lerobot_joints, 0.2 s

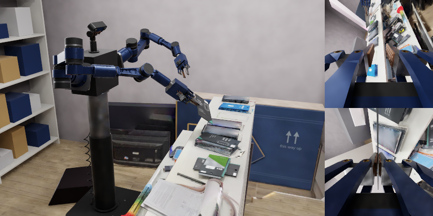R joints 6 33 -99 -110 -34 -24, 669 -175 490, 67 44 -60, -67 1 -74, 2. L joints 9 -16 -119 14 -33 -51, 479 280 526, 48 -74 -48, -70 1 -71, 26. Camera 1024 -1677 1022, -32 88 -34, 94 34 0
{"right_j1.pos": 6.1, "right_j2.pos": 33.2, "right_j3.pos": -99.2, "right_j4.pos": -110.4, "right_j5.pos": -34.3, "right_j6.pos": -24.0, "right_grip.pos": 3, "left_j1.pos": 8.7, "left_j2.pos": -15.9, "left_j3.pos": -119.0, "left_j4.pos": 14.2, "left_j5.pos": -33.0, "left_j6.pos": -51.3, "left_grip.pos": 34}

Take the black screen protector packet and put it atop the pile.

{"right_j1.pos": 4.2, "right_j2.pos": 30.3, "right_j3.pos": -96.5, "right_j4.pos": -110.0, "right_j5.pos": -35.4, "right_j6.pos": -28.3, "right_grip.pos": 0, "left_j1.pos": 11.0, "left_j2.pos": -21.4, "left_j3.pos": -120.7, "left_j4.pos": 10.5, "left_j5.pos": -35.8, "left_j6.pos": -46.7, "left_grip.pos": 34}
